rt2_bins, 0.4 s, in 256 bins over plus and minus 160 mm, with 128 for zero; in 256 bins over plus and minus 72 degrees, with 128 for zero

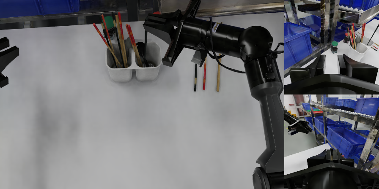R 493 -49 330, 38 88 -28, 92 -40 0, 5. L 466 276 262, 65 -63 -44, -66 -75 9, 21. Camera 108 -30 1019, 31 0 -95, 1 -100 0

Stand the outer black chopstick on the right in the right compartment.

0 137 132 87 126 134 128 255 128 128 128 128 128 128 191
